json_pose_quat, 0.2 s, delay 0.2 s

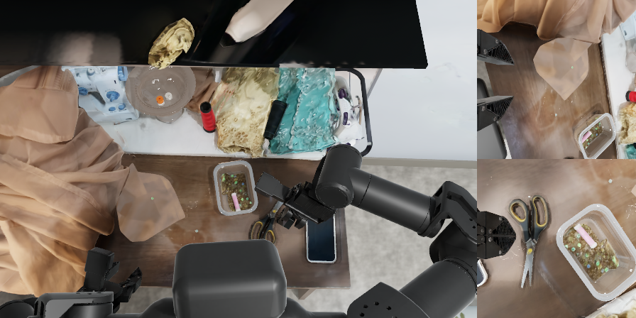R 332 -133 65, 10 21 -97, 90 -45 -1, 0. L 170 254 154, 56 -14 -82, -25 -97 0, 48. Camera -8 -29 1223, 40 2 -91, 1 -100 -1
{"right": {"position": [0.332, -0.133, 0.065], "rotation": [0.065, -0.845, -0.522, -0.098], "gripper": 0.000}, "left": {"position": [0.170, 0.254, 0.154], "rotation": [0.037, 0.945, -0.122, 0.300], "gripper": 0.048}}

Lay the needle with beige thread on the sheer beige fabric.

{"right": {"position": [0.344, -0.060, 0.088], "rotation": [0.081, -0.840, -0.521, -0.127]}}
